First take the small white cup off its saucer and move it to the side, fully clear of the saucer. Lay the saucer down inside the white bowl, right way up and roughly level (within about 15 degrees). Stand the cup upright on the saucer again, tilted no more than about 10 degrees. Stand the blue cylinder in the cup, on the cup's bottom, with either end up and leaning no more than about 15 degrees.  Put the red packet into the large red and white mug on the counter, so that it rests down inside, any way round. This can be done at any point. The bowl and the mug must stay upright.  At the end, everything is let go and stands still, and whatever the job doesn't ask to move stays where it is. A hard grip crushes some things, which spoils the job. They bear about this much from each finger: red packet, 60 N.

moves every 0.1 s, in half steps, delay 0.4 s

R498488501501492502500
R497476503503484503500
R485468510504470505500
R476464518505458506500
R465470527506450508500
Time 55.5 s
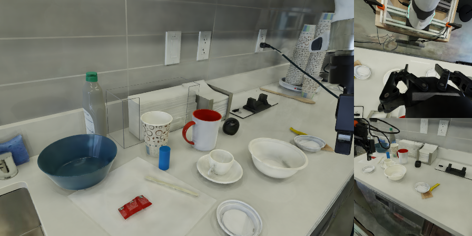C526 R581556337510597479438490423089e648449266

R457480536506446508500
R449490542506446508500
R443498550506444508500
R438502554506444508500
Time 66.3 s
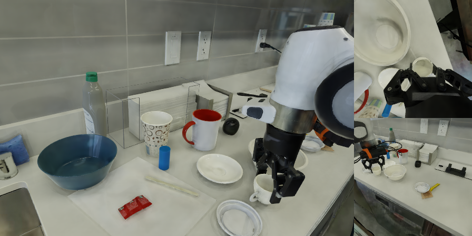C526 R557593347500600501518501402063e620445295

R502498499498500501510
hold
hold
hold
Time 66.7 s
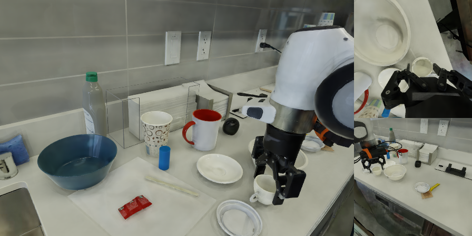C526 R557593347500600500518500402083e620445295

hold
hold
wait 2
R500476497504502499500
R502452499507506496500
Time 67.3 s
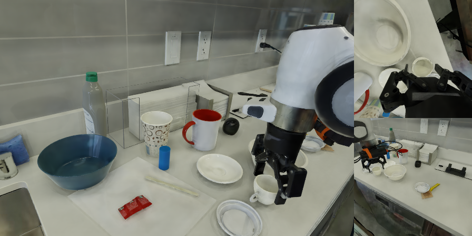C526 R557592348500600500518500402088e621445295

R487414500515512496500
R473386505523520494500
R466402510533528493460
R469430516541534489460
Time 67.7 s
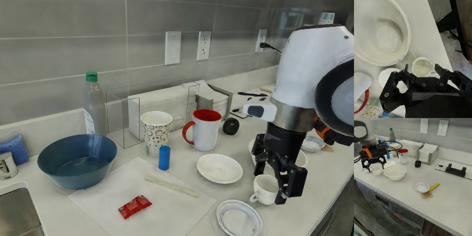C526 R557592347500600500518500402088e622444294

R473462518542536488460
R473482518544538487460
R464492520542538488460
R454496523543540490466
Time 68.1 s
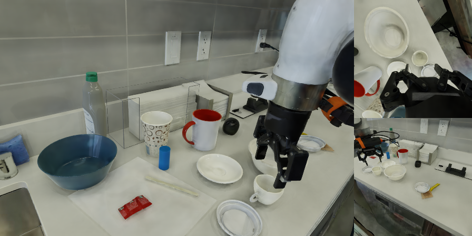C526 R554578347502600509510508401081e629444286

R445500525543540490475
R437506524542538491485
R433510523542538491495
R431514521540538492500
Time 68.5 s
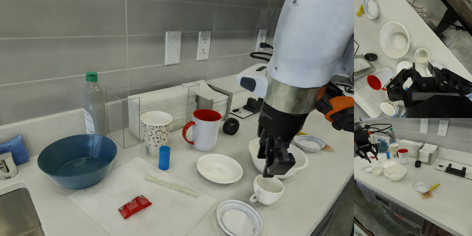C526 R551574347511595527494528404042e628444282

R431518521540538492500
R430522519542538494500
R429526518542536494500
R428530514542536494500
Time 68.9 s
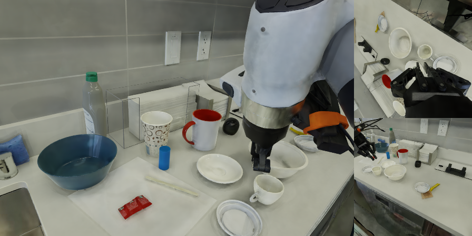C526 R547572349524587543479548415022e620444285

R412546514536528496500
R402558514527520498500
R402566514521514500500
R414562515514510501500
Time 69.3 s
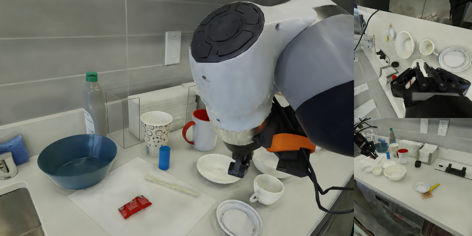C526 R542572351538575554468565432022e608447293

R425558513513508503500
R437550512513506503500
R445544512513504503500
R451540510511504504500
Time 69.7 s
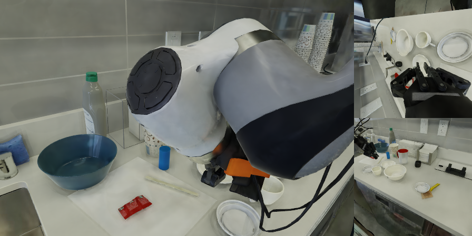C526 R534577352546567558463574443022e594453303

R457536508511502504500
R460534508511502504500
R461532507510500502500
R461532507510500502500
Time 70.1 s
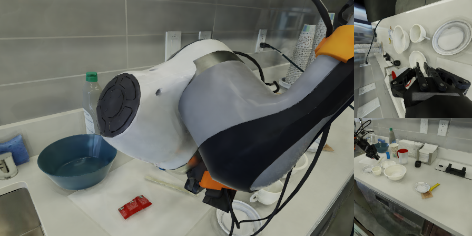C526 R528582353549565558462576447022e586459307

R464532507510500502500
R468528506509500505500
R471524506509500505500
R475520505508498504500
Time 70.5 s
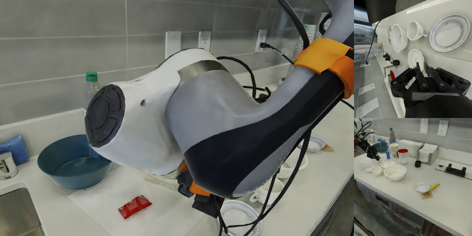C526 R526584354550564558462576448022e582462309

R477518506508498504500
R478518505508498504500
R478518505508498504500
R481518503505498503500
